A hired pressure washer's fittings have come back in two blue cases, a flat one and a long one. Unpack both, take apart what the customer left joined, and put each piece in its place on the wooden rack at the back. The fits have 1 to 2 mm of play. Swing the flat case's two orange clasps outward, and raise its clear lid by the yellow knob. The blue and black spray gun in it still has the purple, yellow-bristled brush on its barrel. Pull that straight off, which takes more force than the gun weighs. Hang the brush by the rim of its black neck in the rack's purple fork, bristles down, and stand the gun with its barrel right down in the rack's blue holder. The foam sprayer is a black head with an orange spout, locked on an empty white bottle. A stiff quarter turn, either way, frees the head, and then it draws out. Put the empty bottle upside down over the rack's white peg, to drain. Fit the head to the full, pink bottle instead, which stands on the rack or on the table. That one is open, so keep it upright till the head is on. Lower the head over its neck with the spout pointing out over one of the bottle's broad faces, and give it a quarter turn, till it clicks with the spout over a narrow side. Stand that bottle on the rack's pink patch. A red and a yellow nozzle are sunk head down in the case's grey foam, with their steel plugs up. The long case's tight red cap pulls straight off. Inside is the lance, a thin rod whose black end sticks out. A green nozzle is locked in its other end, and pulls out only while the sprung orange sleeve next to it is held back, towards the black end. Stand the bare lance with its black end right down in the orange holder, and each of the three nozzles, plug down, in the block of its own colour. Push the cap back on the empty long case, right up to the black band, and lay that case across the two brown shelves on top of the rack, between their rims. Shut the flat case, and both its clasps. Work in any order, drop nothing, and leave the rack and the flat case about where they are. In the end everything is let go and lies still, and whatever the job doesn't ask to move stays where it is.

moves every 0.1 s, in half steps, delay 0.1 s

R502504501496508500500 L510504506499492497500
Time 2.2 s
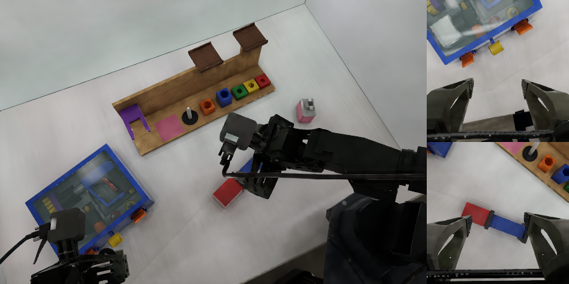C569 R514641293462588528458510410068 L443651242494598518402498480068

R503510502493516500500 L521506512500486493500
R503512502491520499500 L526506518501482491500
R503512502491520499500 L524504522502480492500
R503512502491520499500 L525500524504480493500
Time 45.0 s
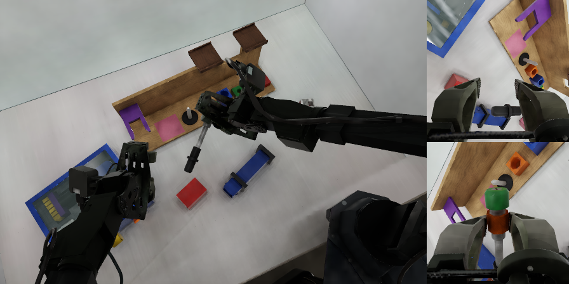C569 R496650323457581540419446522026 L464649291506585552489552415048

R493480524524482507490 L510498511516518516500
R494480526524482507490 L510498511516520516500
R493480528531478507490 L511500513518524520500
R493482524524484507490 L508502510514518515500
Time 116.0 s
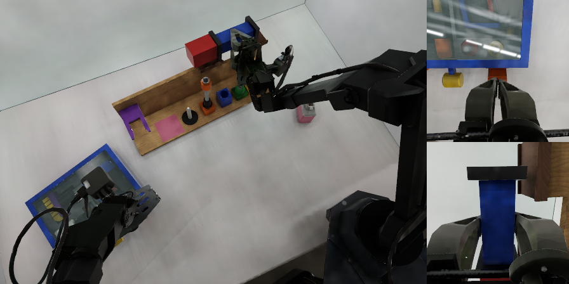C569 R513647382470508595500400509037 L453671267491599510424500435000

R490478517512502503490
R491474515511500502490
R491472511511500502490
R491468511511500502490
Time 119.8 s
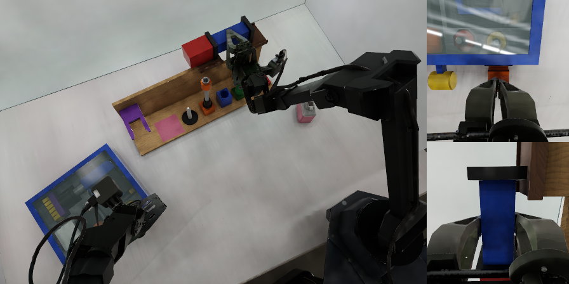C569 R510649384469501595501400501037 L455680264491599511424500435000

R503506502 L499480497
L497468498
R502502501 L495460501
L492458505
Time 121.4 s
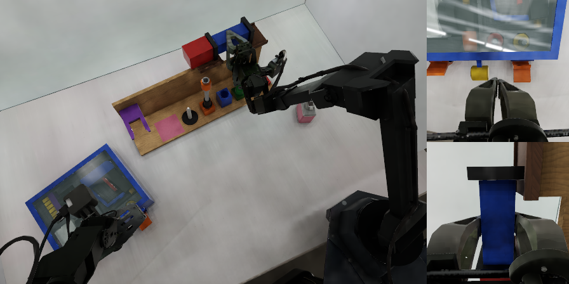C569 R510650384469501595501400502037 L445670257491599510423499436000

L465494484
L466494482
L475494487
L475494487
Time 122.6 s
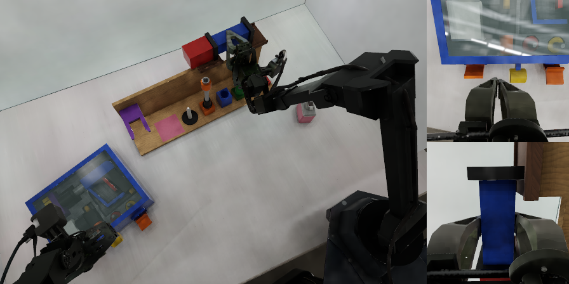C569 R510650384469501595501400501037 L432670248492599510424500436000

L468500483
L468500483
L467502481
L469504482
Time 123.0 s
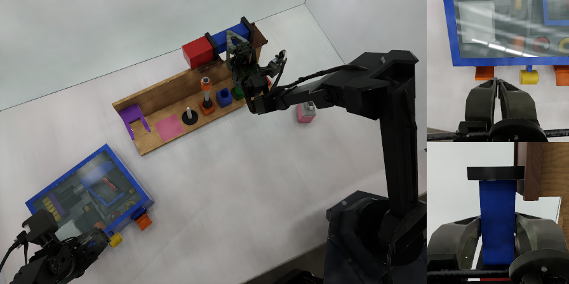C569 R510650384469501595501400501037 L428670245492599510423500436000

L471506483501498503500
L479512488
L489520496
L495520497
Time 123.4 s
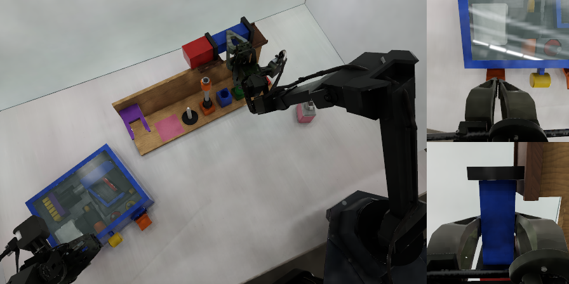C569 R510650384469501595501400501037 L424672243491599511424500435000

L495518497
L495518497
L495518497
L495518497
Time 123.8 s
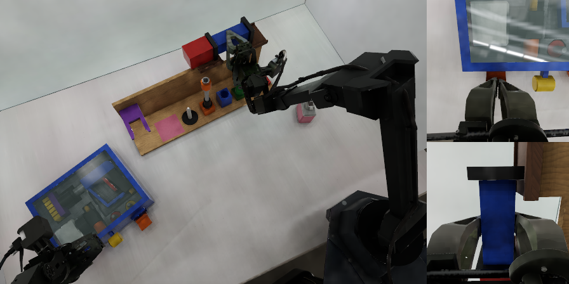C569 R510650384469501595501400501037 L424675243491599511424500435000

L495512497
L497510493
L501510491
L502510489
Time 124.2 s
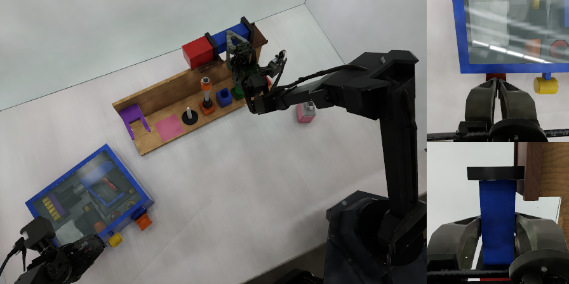C569 R510650384469501595501400501037 L424676243490599511424500436000

L502510489
L503510490
L503510490
L503510490
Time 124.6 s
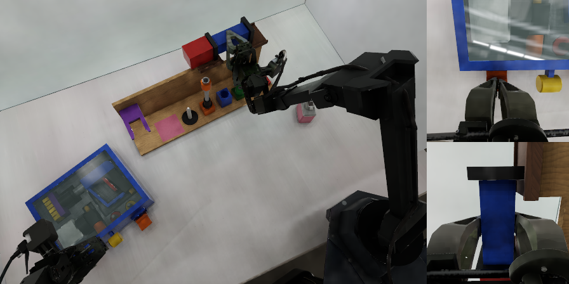C569 R510650384469501595501400501037 L425678242490599511423500436000

L505508491
L505508491
L505510491
L506510490
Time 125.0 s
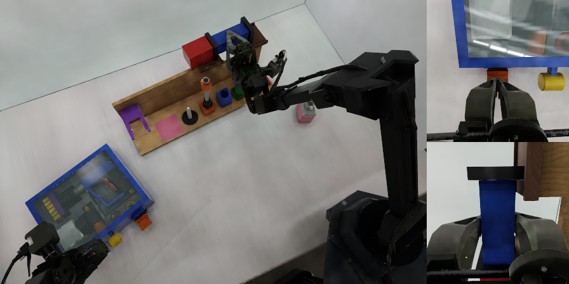C569 R510650384469501595501400501037 L426679240490599511424500435000

L506510490
L505510491
L504506493
L503504495
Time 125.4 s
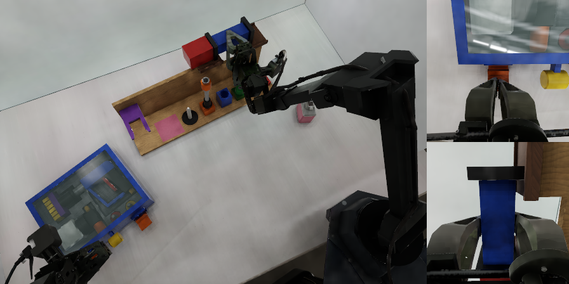C569 R510650384469501595501400501037 L426680239490599511424500435000

L502502497
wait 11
R498500499500500500523
R498500499500500500523
R499500497500498500519
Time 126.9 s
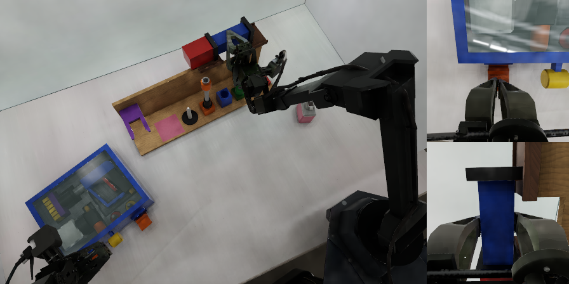C569 R511651384470502595501400502047 L426680239490599511424500435000

R490492494
R486492492
R488492493
R488494493
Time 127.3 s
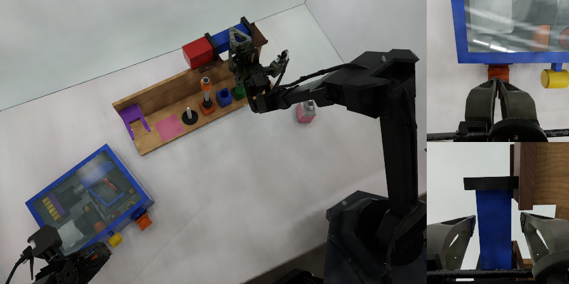C569 R512651385470502596501400502058 L426680239490599511424500435000

R495496485 L500490500
R499494478 L500478500
R505492475 L499466502
R506486478 L497462505
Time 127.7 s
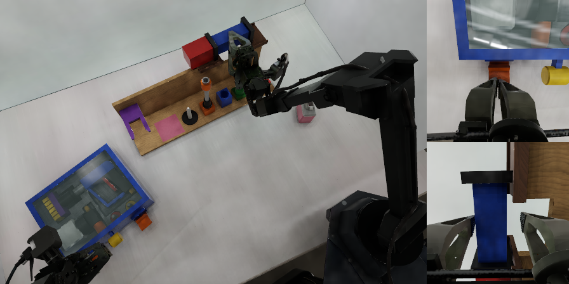C569 R512652382469503595500400503058 L427679238491599509424499435000

R509484477 L497472510
R511486474 L496482511
R512486472 L493488512
R511488474 L500482519508500502540
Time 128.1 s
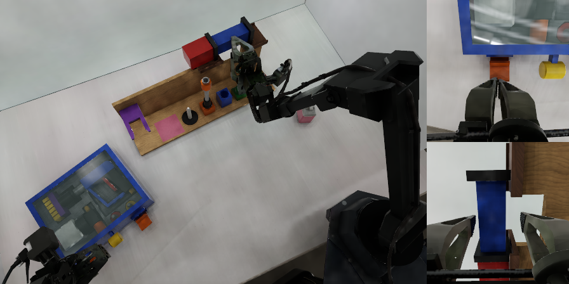C569 R513652378469503595500400503058 L427676237492599508424499435000

R511486478 L508474526510500503540
R508488479 L514470527508500502537
R511488478 L517470526507500504517
R506488485 L508478521507500504505
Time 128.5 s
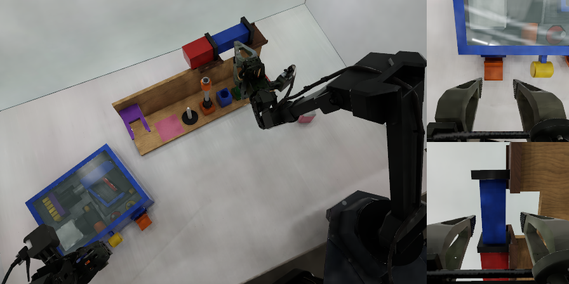C569 R515652373469502595500400503058 L429673239491599511425500434045

R501488494 L508482526505502503500
R499490497 L514484527
R500490500 L519482535506504501500
R502492501 L519480539508506502500
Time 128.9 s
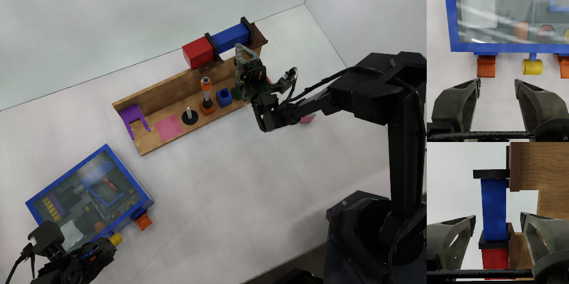C569 R515651372469502595500400502058 L432672241491599511425500434048

R502490501 L517480538505504503500
R502492501 L514482534505504503500
R499496490500496500500 L515488537503504502500
R496498479499490497500 L515494537502500501500
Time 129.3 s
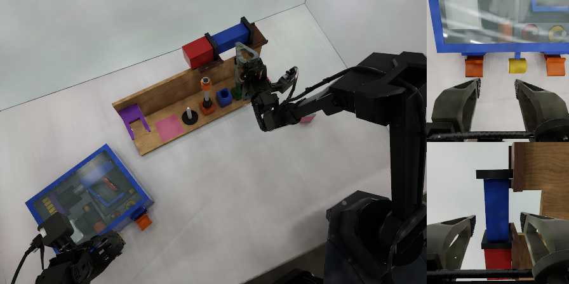C569 R516650372469502595501400502058 L436670245491599512423501436048

R496502472499486495500 L519500539498500499500
R495502469500484493500 L518502536497498498500
R499502478500488496500 L514500532
R501502479499490497500 L506498522
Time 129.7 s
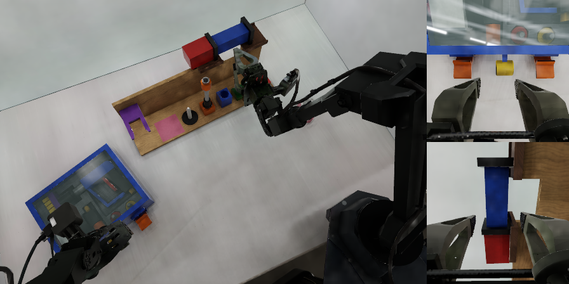C569 R514650367461503592498400502058 L440671249492599509424500435048

R500502477499490497500 L499494518
R500502472498488496500 L497494517
R499502471498486496500 L498494515
R499504471498486496500 L498494515
